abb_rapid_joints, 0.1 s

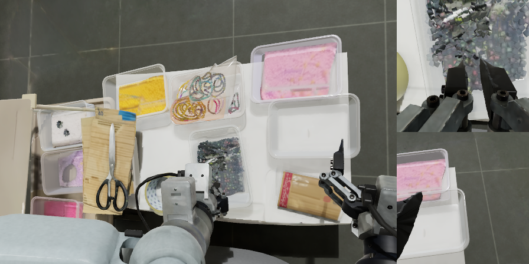R joints 24 12 -94 130 93 10 54, 454 -296 201, 79 -7 -61, -9 -100 0, 92. L joints -21 -77 87 -102 -151 -12 -71, 369 -11 61, 23 9 -97, 2 -100 -9, 12. Camera 448 -200 700, 4 33 -94, 1 -94 -33
T_ROB_R: MoveAbsJ [24.3,12.4,-94.4,130.2,92.8,10.0,54.2], vmax, fine, tool0;
T_ROB_R: g_MoveTo 91.6;
T_ROB_L: MoveAbsJ [-20.6,-77.3,86.8,-101.9,-150.7,-12.4,-71.3], vmax, fine, tool0;
T_ROB_L: g_MoveTo 12.1;

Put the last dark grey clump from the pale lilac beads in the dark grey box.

T_ROB_R: g_MoveTo 92.2;
T_ROB_L: MoveAbsJ [-16.4,-77.8,85.0,-99.0,-147.4,-11.7,-71.6], vmax, fine, tool0;
T_ROB_L: g_MoveTo 0.0;
